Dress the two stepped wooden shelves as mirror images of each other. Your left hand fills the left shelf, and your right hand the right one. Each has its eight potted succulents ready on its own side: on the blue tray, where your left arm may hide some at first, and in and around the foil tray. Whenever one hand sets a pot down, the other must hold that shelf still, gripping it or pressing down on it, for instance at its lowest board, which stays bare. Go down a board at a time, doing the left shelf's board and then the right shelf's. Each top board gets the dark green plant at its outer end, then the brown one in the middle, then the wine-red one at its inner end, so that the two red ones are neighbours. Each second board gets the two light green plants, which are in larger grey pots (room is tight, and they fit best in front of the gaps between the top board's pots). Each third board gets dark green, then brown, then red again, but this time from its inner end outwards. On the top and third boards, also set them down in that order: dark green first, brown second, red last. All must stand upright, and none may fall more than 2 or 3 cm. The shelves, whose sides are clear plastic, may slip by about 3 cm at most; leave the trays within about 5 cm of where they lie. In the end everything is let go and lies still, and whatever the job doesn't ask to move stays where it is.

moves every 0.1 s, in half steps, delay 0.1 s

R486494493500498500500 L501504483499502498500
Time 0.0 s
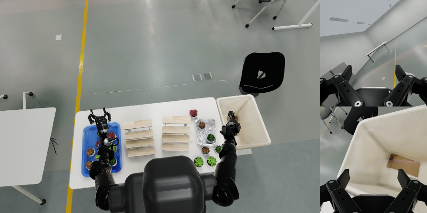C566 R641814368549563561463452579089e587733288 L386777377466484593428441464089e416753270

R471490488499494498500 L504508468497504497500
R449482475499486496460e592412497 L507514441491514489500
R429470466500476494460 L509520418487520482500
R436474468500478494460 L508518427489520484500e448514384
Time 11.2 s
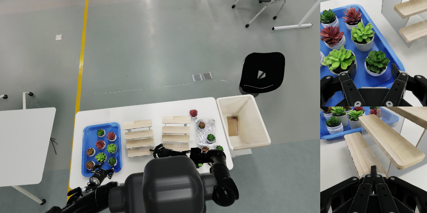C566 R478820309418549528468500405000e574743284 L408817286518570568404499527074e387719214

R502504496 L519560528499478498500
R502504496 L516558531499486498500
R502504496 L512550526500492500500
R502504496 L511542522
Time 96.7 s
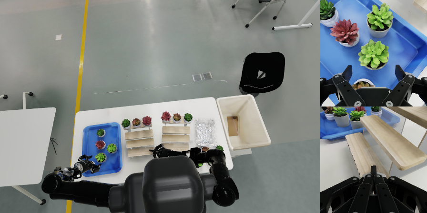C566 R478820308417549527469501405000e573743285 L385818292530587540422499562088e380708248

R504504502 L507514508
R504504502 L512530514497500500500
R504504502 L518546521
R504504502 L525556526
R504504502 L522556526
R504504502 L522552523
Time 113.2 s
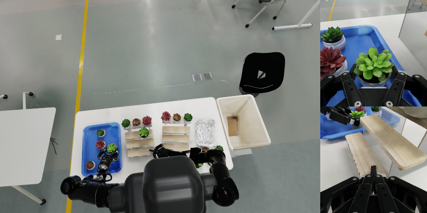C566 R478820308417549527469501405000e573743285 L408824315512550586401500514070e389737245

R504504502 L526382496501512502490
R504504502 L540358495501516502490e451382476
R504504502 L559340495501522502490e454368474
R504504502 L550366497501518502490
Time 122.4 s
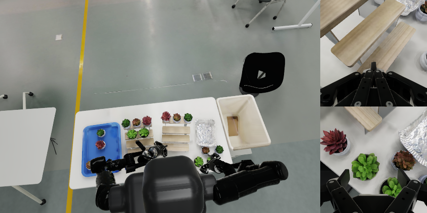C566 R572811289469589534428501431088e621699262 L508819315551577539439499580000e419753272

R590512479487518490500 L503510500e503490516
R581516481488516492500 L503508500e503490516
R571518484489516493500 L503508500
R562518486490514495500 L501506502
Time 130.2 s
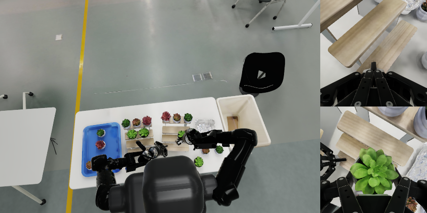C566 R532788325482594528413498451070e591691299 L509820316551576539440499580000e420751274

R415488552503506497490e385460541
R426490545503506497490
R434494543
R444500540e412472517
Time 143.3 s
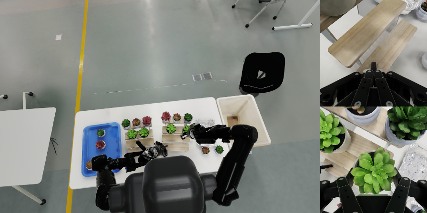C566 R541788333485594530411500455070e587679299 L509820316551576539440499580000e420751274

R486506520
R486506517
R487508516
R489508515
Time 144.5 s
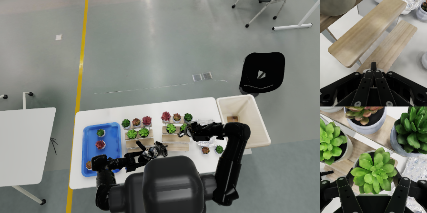C566 R538790337485594530411500455070e581679302 L509820316551576539440499580000e420751274

hold
hold
hold
hold
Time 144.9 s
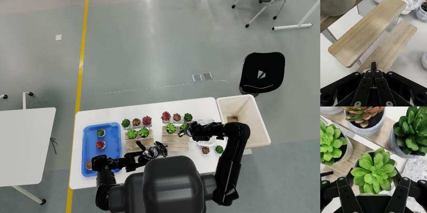C566 R538789337485594531411500455070e580679302 L509820316551576539440499580000e420751274

hold
R493506504
R487512509
R484514511
R482518510
R487516506
R490514503
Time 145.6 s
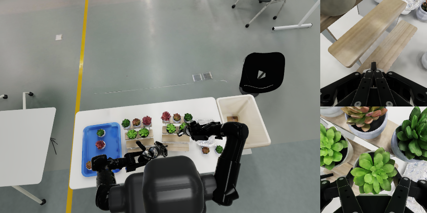C566 R537790338485594531411501455070e579680303 L509820316551576539440499580000e420751274

R493512501
R494508500
R494506500498500501514
R496506498498500501507
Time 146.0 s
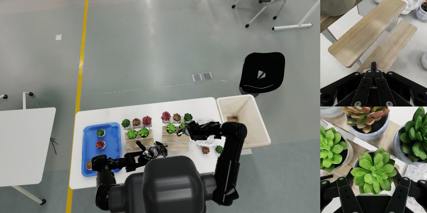C566 R536791339485594531411501455071e578681303 L509820316551576539440499580000e420751274

R496504498
R497504497
R497504497
hold
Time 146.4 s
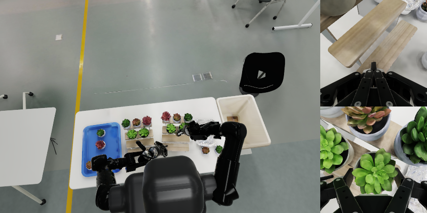C566 R536792339485594531411500455076e578681303 L509820316551576539440499580000e420751274

hold
R503486495
R505470490
R505454485
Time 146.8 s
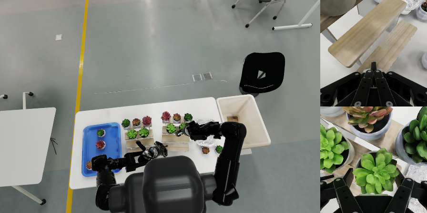C566 R536792338484594530411499455076e578681303 L509820316551576539440499580000e420751274

R507442484503498500500e511444480
R501430473507494502500e513434473 L493488495
R494420463508490503500 L491472492
R477422449514480507500 L474454485
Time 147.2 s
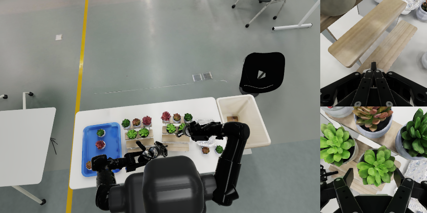C566 R535787336483594530411499454076e579677302 L509820315551577539440499580000e419751274

R459424437518472508500 L462436483502498499500e446472496
R464442449515476508500 L466442487
R449460449518472508460 L444446484505494496500
R437478448518470511460e472482501 L428450480505492496500
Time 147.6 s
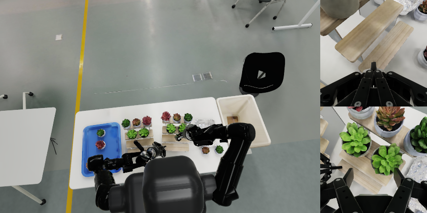C566 R532779330478592533416499446070e581671299 L505815314551577539440499580000e415749274

R433488452519470513460e461490507 L420454477505492493500
R426502453520468514460 L406460473503490495500
R421514454521466516468 L396464471503488495500
R417522455523466517485 L387466473503486495500
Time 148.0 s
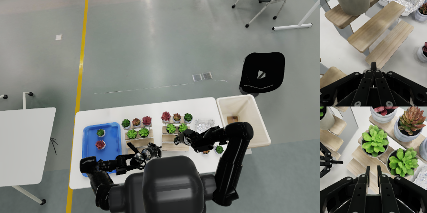C566 R524777324470588536422499437008e578670299 L496811312551575542437499578000e406745270

R414536455521466519500 L380470474503484497540
R413544456521466521500e428566536 L377472476503482497540e414446418
R411550458521466524500e428578536 L374474479502482499540e420442413
R412556459519466526500 L372476483500480500540
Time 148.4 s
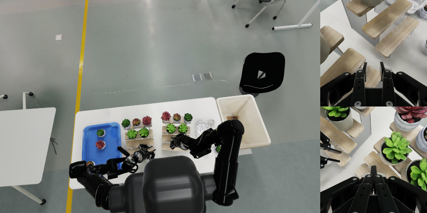C566 R513782319457582539433500426000e570677304 L481808309549574546432499573042e395739263

R411558461521468527500 L370478490498478501540
R412562462519468528500 L370480493497476503529
R412564462520468530500e479632515 L370482498495476504513
R413568464519470531500e492642507 L368486503495474504500
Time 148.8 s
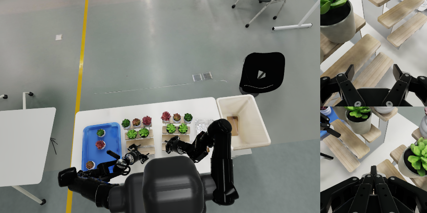C566 R504788316446575539442500419000e564686306 L469806308545575549427499568082e389733255

R415570462519470531500 L368488505494474505500
R413570466519472534500 L367490511494474505500
R416572467519472534500e507650478 L367492517494474505500
R416574467517472535500e511652467 L368494521492474507500
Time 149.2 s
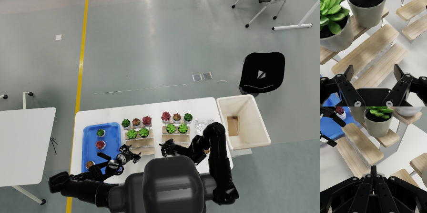C566 R495796313433565537452500412000e562702307 L454805308538577551420499560083e384725250

R423576469516474534500 L365498526492474507500
R426578469515476532500 L367502529491472505500
R433578471515478532500e509642437 L368502534491474505500
R445572476512482526500e513626436 L368504539491474505500
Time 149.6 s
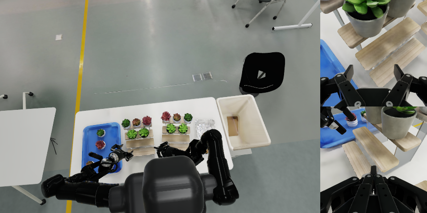C566 R486805310422553533461499408000e563718303 L440806311531580552415500552083e381718247

R459566480510486521500 L369504544491474505500
R470562484507488515500 L370506545490474506500
R482546489505492509500 L399504536491480505500
R488538492502494506500e522558455 L399504539491480505500
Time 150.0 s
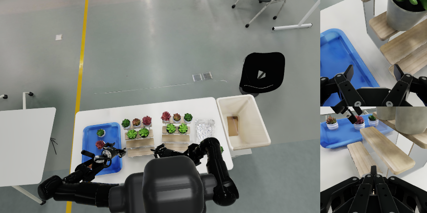C566 R480813307415544530467500406000e564731296 L424807316524583551409500542083e381714246

R493532495e525550458 L399506542493480504500
R496530495 L392510546491478505500
R503526500 L411506537493482504500
R504522502 L410510540493482504500
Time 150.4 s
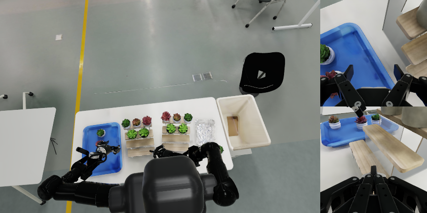C566 R478816306414542529468499405000e565736293 L414809319519585550407499536083e381713247

R504518502e525530468 L409512544491482502500
R504516502e527530467 L403516549491480502500
R504512502 L422512541493484501500
R504512502 L419514543491482502500
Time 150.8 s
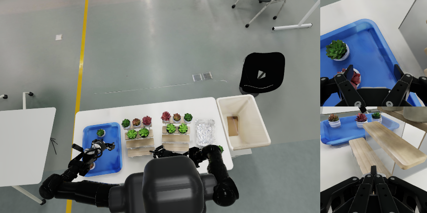C566 R478818306414542528468499405000e567739290 L403810324514587548404499529083e381714249

R504512502 L414516547490482501500
R504510502e522524470 L411518550490482501500
R504508502e522522470 L427516544493484501500
R504506502 L433518542493486501500
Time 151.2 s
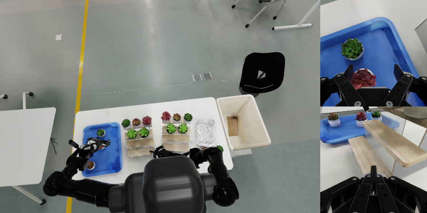C566 R478819306414542528468499405000e569742287 L393813329510589545403499523084e382716252

R505504503 L443518538494488500500
R504504502 L449520536494490500500
R504502502e517514477 L458520531494492500500
R504502502e517514477 L464518526496492501500
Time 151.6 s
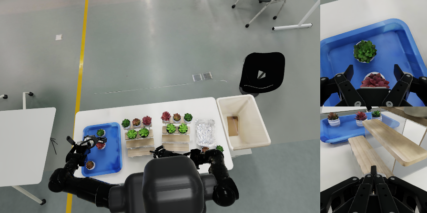C566 R478820306414542528468499405000e571744284 L386815333507590544402499517084e384719256

R504502502 L474518522496494501500
L483518517
L489516515
L495516512
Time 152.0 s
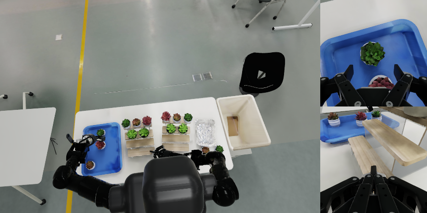C566 R478820307414542528469500405000e573745282 L382817336505590542401499514084e385722259

L498516513
L499516511
Re502504493 L501514510
Re502504493 L502510509
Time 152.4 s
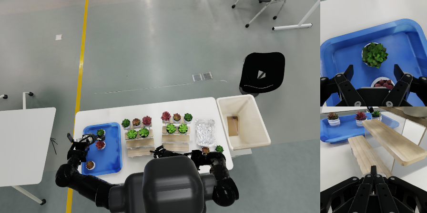C566 R479820307414542528469500405000e574745281 L381819337505591542401499514084e386723261

L502506506
L502504506
L504502505
L503500503
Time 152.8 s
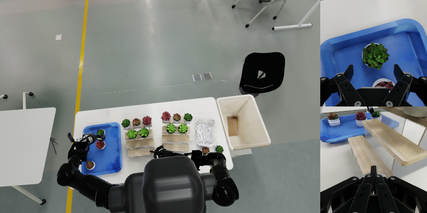C566 R479820307414542528469500405000e574746281 L381820337505591542401499514084e387724262

hold
hold
hold
hold
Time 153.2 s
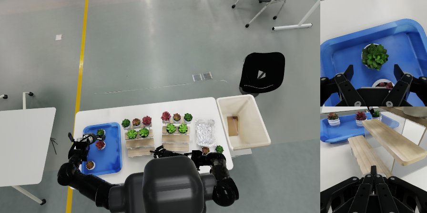C566 R479820307414542528469500405000e574746281 L381820338505591542401499514084e387725262

L502514509507500499495
L503530516514500498495
L503544521516500497500
L503558521516500497500
L503556521511500498500
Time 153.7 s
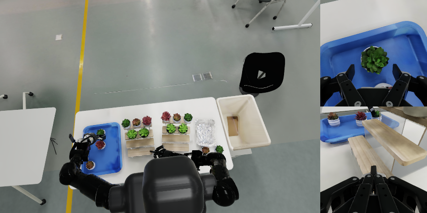C566 R479820307414542528469500405000e574746281 L382822340506589546401499515079e389727263

L503554519507500499500
L503546513
L502540509
L501532504
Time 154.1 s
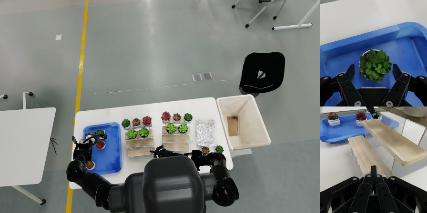C566 R479820307414542528469500405000e574746281 L382828343507587549401499515079e393732266

L500526503
L500520503
L498514501
L498508501500500500477
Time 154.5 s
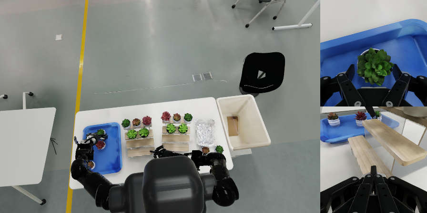C566 R479820307414542528469500405000e574746281 L382831343507587549401499515079e395735268

L498504501500500500477
L500502500500500500485
L500502500500500500495
L499502498500500500495
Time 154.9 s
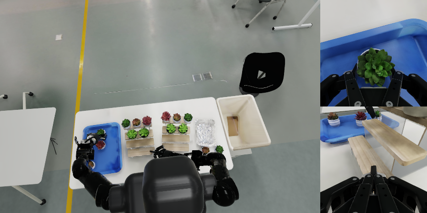C566 R479820307414542528469500405000e574746281 L382831344507587549401499515062e396736269

L499502498500500500495
L500486497500500500488
L502468496
L518444487500506500490
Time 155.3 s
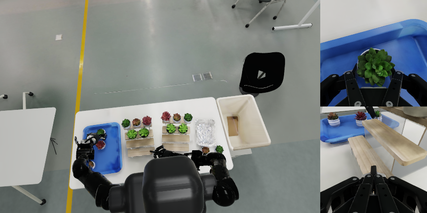C566 R479820307414542528469500405000e574746281 L383831344507587550401499515062e396735268

L527422482500510500490
L554404467500518500490
L577394452497526500490
L590398442496530501490
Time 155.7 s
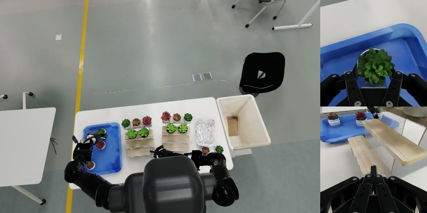C566 R479820307414542528469500405000e574746281 L387823342510587549402500520062e389728263

L595406432496532501490
L595414429497532503490
L577432442497526503490
L577440436497526503490
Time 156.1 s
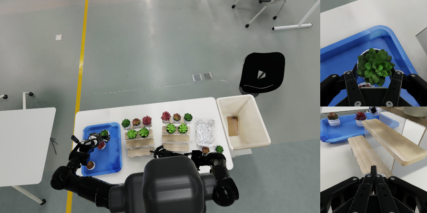C566 R479820307414542528469500405000e574746281 L397814336515587546405500531062e384720257

L578448431495526504490
L584448426494528505490
L567460434494524505490
L572464430493524504490
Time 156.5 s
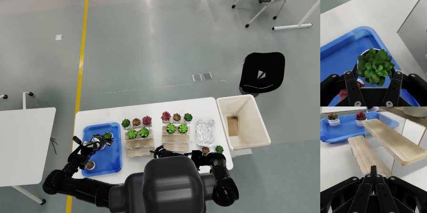C566 R479820307414542528469500405000e574746281 L406808329519588543409500540062e382714253

L578468428491524505490
L585468424491526505490
L572472436492522507490
L579474438492522507490
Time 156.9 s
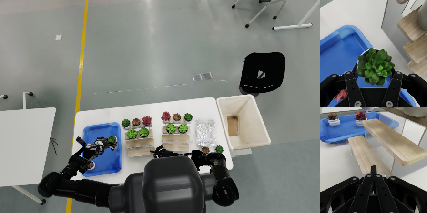C566 R479820307414542528469500405000e574746281 L415805321522590538413500549062e381711251

L584476438492520507490
L594478435491522508490e500482513
L579482445492518507490e502482517
L586484450494516505490
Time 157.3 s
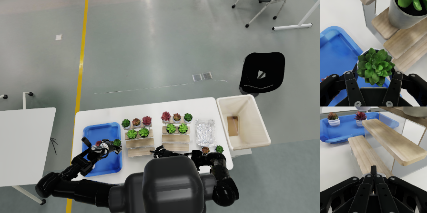C566 R479820307414542528469500405000e574746281 L424802315523591533417500556062e381709251

L594488453494514505490
L607490456494512505490
L592492463495510504490
L597492469497506503490e518520558
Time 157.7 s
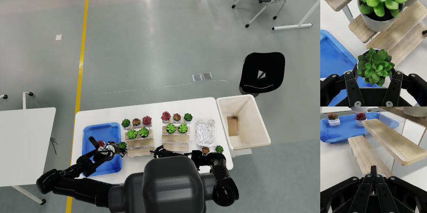C566 R479820307414542528469500405000e574746281 L434801310522593530420500560062e381709254

L604494477e526524570
L615494480
L595496485
L598496492503496500490
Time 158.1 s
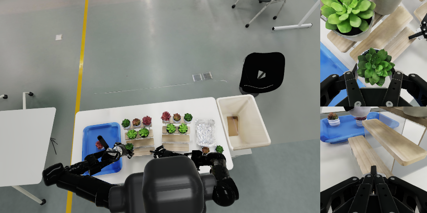C566 R479820307414542528469500405000e574746281 L446801308523593529421500561062e384712261

L604496498504490499490e606430676
L613496503506486498490e670382720
L589498503504486499490e669376703
L577500516510478502490e704378692
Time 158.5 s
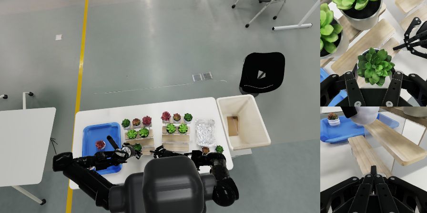C566 R479820307414542528469500405000e574746281 L461800307527592529421504561062e392712275

L557502527515472505490
L551500538521470506490
L539500540520472504490e686444585
L535500541520476504490
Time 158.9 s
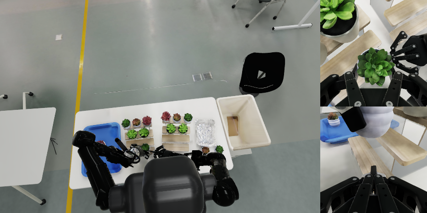C566 R479820307414542528469500405000e574746281 L473801308527590534416504554062e412702295

L533502538515478503490
L531504534513482502490
L530504529508484501490
L525504523507488499490
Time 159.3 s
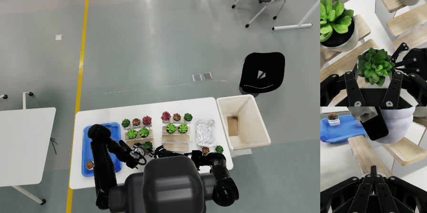C566 R479820307414542528469500405000e574746281 L477801312523588541412501548062e428699301

L520506520506490500490
L514508517504492499490
L509510516503494500490
L505510515
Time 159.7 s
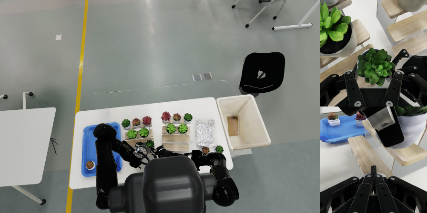C566 R479820307414542528469500405000e574746281 L479802314521587544410499544062e433700302

L503512513
L501512510
L501510504
L498508501
